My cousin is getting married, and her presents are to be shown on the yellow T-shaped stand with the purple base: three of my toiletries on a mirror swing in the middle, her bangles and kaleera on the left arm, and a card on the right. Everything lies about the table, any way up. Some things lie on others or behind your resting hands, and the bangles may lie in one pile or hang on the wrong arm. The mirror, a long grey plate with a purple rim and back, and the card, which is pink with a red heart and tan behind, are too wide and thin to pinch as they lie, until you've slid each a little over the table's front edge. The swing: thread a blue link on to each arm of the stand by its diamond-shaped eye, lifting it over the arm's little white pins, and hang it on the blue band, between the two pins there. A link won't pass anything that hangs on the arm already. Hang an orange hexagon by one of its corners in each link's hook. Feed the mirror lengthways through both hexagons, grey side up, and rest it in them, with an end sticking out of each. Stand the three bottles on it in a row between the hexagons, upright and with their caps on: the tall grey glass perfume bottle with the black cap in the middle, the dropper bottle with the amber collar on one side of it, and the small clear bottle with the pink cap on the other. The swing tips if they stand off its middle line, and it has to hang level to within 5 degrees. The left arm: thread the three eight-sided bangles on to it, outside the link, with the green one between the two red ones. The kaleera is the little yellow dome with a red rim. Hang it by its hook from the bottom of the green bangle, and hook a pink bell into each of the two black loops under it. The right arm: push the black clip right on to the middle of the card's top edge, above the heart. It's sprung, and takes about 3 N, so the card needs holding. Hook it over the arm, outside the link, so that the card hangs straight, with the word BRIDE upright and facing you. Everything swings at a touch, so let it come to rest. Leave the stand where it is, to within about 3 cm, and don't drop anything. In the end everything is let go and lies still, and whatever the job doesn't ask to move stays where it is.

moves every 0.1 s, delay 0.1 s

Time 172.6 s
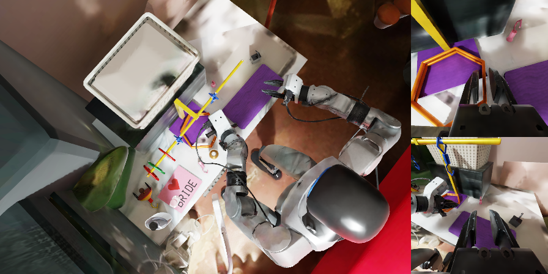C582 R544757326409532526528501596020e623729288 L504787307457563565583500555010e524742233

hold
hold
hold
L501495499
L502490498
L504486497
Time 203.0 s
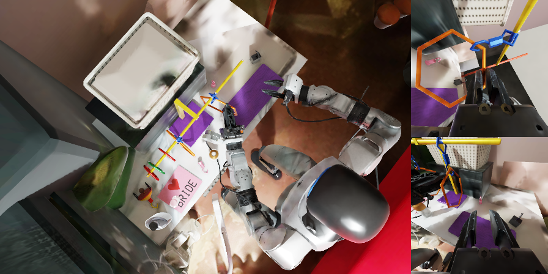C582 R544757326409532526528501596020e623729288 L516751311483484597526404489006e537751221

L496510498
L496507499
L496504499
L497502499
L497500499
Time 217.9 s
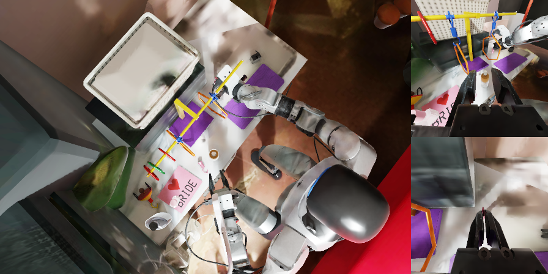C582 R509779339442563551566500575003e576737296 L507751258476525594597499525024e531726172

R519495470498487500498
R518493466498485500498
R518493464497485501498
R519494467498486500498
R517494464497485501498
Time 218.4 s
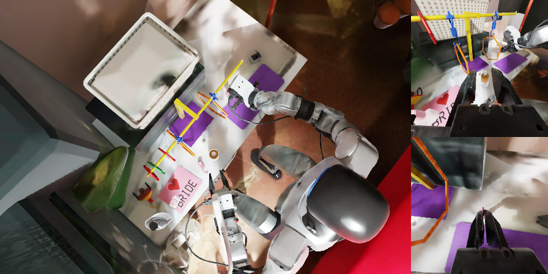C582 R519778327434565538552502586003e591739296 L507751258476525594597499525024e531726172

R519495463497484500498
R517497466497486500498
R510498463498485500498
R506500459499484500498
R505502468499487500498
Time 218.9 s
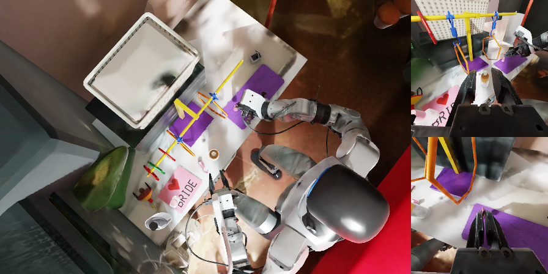C582 R525776312427565521531505595003e601739295 L507751258476525594597499525024e531726172

R498504469501488500498
R491505467501487500498
R489507465501486500498
R484507466501486501498
R482508469502486501498
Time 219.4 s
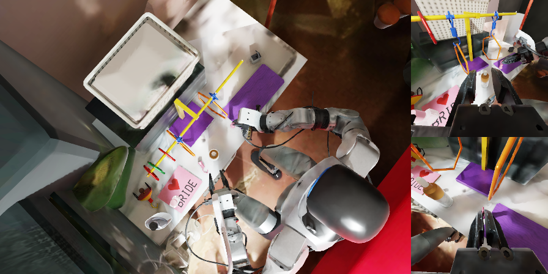C582 R521776298424564506510504599003e600739295 L507751258476525594597499525024e531726172

R483509474502488500498
R492508484501493499498
R492508489500495499498
R490507492500495500498
R489506493500495500498
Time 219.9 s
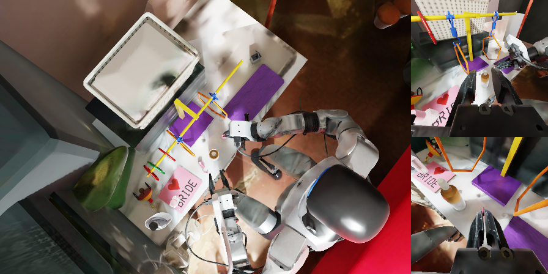C582 R514778289423563496496501600003e594740295 L507751258476525594597499525024e531726172

R492506495500496500498
R494505495500496500498
R494504495500497500498
R494504495500497500498
R494504495
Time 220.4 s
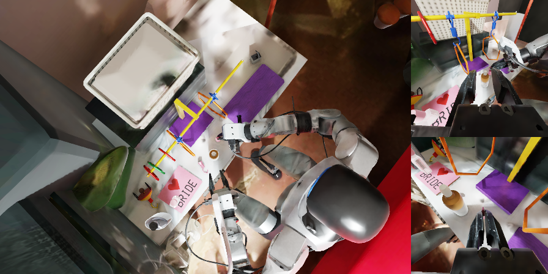C582 R509779287422562491489501599003e589740295 L507751258476525594597499525024e531726172

R494504496500497500498
R497503497
R500502499
R501502499
R501502499
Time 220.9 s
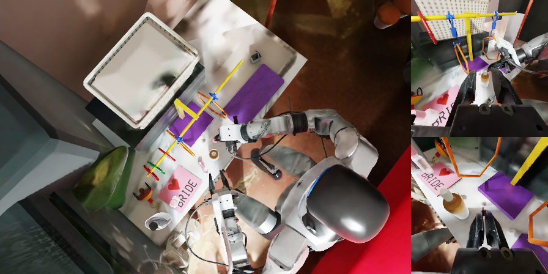C582 R507780286423562489486500599003e587740295 L507751258476525594597499525024e531726172

R501502499
R501501499
R501501499
hold
hold
hold
R501501499
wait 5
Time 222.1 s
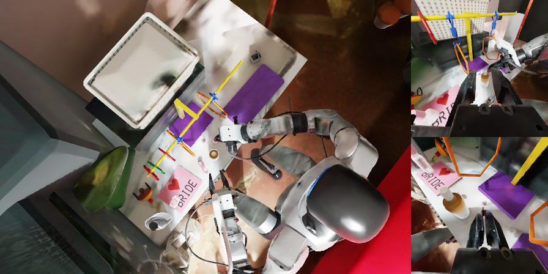C582 R508780286423562489486500599003e587740295 L507751258476525594597499525024e531726172

hold
R500503499
R500506499
R500508500
R501510500
R501508500
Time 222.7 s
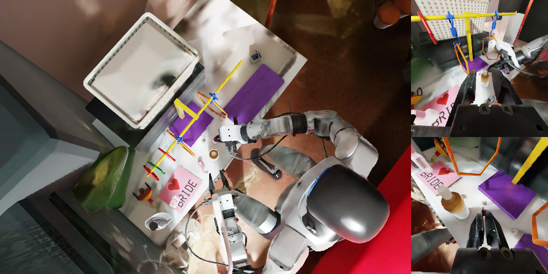C582 R507782286422562489486501599003e587741294 L507751258476525594597499525024e531726172

R501507500
R501505500
R501504499
R501502499500500499518
R501502499500500499518
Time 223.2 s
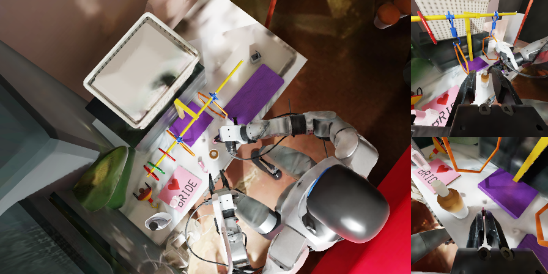C582 R507783286422562489486501599005e587741293 L507751258476525594597499525024e531726172

R501502499500500499512
hold
hold
hold
hold
R507495501
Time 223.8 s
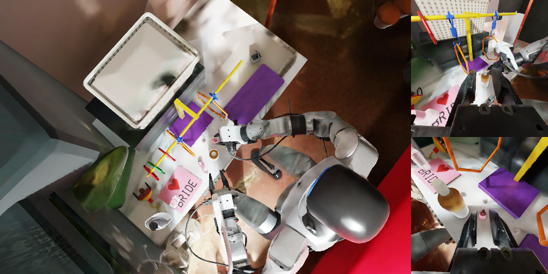C582 R508784286423562489486501599019e587741294 L507751258476525594597499525024e531726172

R514489502
R518484502
R517481502
R510486502
R504492501
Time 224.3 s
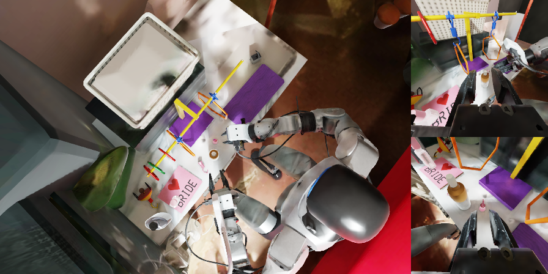C582 R514779286423563489486500599019e593740295 L507751258476525594597499525024e531726172

R500497501
R501499502
R501500503
R501500502
R501500503
R500500503
R500500503
R500500503
R500500503
R500500503
R500499502
hold
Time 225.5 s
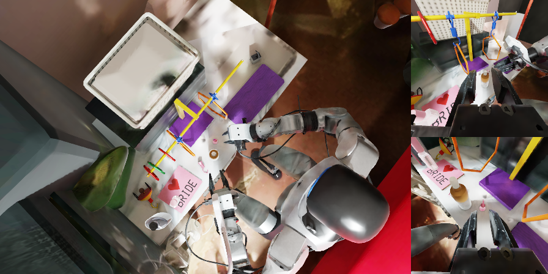C582 R514778286423563488486501599019e594739296 L507751258476525594597499525024e531726172

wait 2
R513498505498501495506
R526496510496502490506
R528495517495502488540
R522495519494502488540
R514499526493502488536
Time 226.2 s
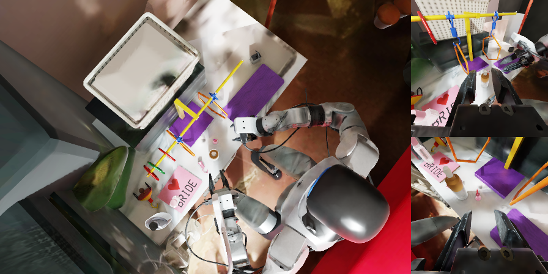C582 R522777292430570488489505599048e597736299 L507751258476525594597499525024e531726172

R507500532493503489518
R503505537494504489507
R501508536495504488500
R501507524497503492500
R501510521498503492500
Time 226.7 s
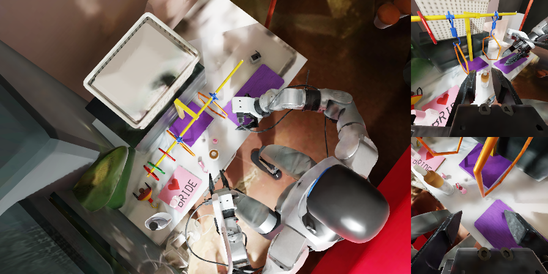C582 R523777305441579484494515599074e592730305 L507751258476525594597499525024e531726172

R499511520498502493500
R496510522499502493500
R499508515499501495500
R499507513500501496500
R498506512500501497500
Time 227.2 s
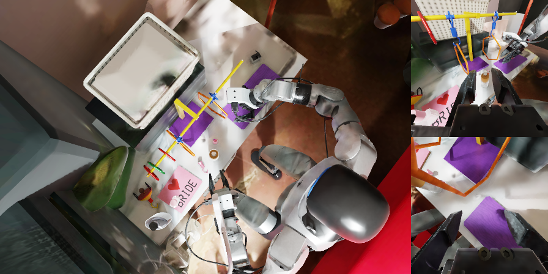C582 R523781311448584483497519598074e585728307 L507751258476525594597499525024e531726172

R497505512500501497500
R498504511500501497500
R498503511500501497500
R497503510500501497500
R497504510500501497500
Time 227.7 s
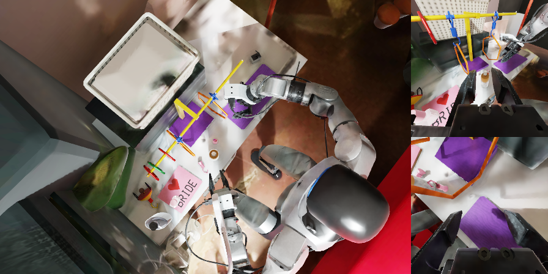C582 R522784315452586482499520598074e581727307 L507751258476525594597499525024e531726172

R498503508
R500501507
R500499505
R498498503
R498498503
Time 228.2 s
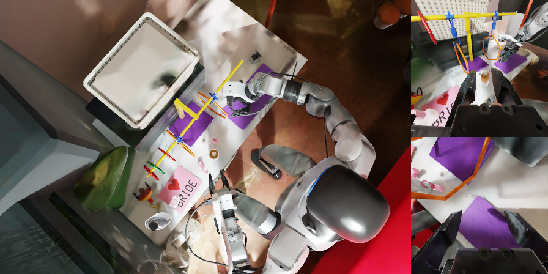C582 R522785316453587481500521598074e579726307 L507751258476525594597499525024e531726172

R498497503
R498497503
R498497503
R498497503
R498497503
R498497503
R499499503
R501500502
hold
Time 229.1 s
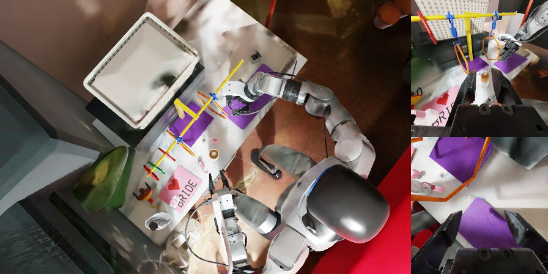C582 R521784317453587482500520598074e578726307 L507751258476525594597499525024e531726172

hold
hold
R500505501
R499510501
R500510501
R500509501
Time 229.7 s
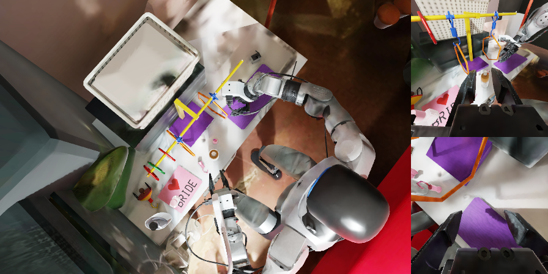C582 R521786317453587482500520598074e577726306 L507751258476525594597499525024e531726172

R499509501
R500508500
R500507500
R499507500
R500509500
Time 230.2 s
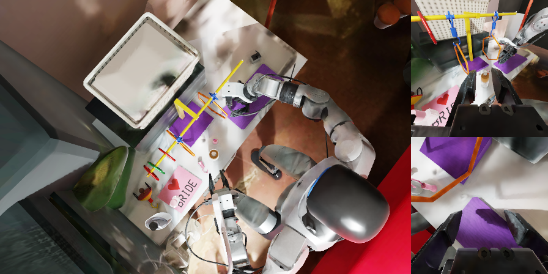C582 R521789317453587482500520598075e576727305 L507751258476525594597499525024e531726172

R500508500
R501506500
R503506498
R504506497
R504506497
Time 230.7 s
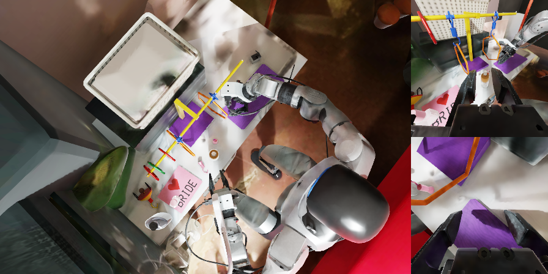C582 R520790318452586483500520598074e575728304 L507751258476525594597499525024e531726172

R504506497
R504506497
R504506497
R504506497
R506505496
R509505495
R513504491499498498500
R516504489499497498500
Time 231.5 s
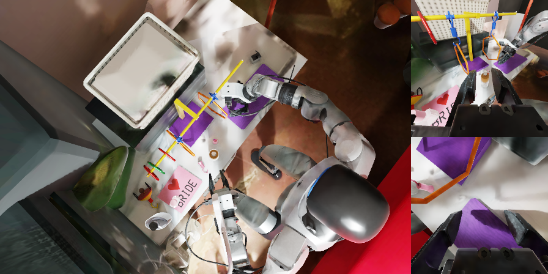C582 R521790318452586483499519598075e576728304 L507751258476525594597499525024e531726172

R517504487499496498500
R517504486499496498500
R517504485498496498500
R517504485498496498500
R518504485498496498500
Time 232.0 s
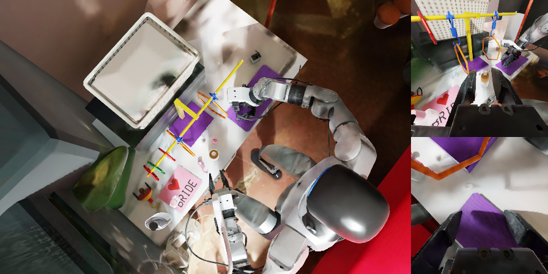C582 R526790314453586481493517598075e583729306 L507751258476525594597499525024e531726172

R518505485498496498500
R513505489498498498500
R513505490498498498500
R514505490498498498500
R514505490498498498500
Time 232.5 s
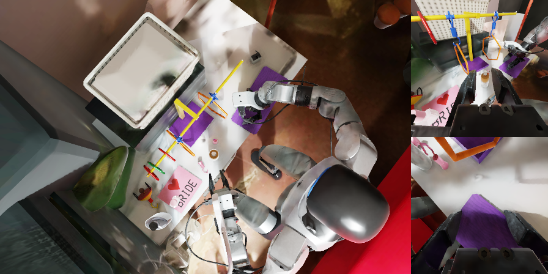C582 R530790310454586479488517598075e588729306 L507751258476525594597499525024e531726172

R511505492498499498500
R511505493498499498500
R512505492498499498500
R513505492498498497500
R513505491498498497500
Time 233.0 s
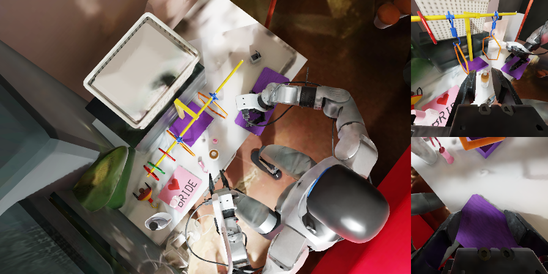C582 R533790308454586478485517597075e591729306 L507751258476525594597499525024e531726172

R511505493498499497500
R509505494497500498500
R508506496497501498500
R507505496498501498500
R507505497498501498500
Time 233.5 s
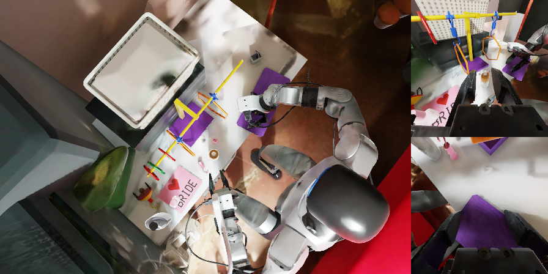C582 R534790307455586476483518597075e593729306 L507751258476525594597499525024e531726172

R507505497498501497500
R507505497498501498500
R507505497498501498500
R506504498
R506504498498501498500
R506504498498501498500
R506504498
R506504498
R505504499
R505504499
R505504499
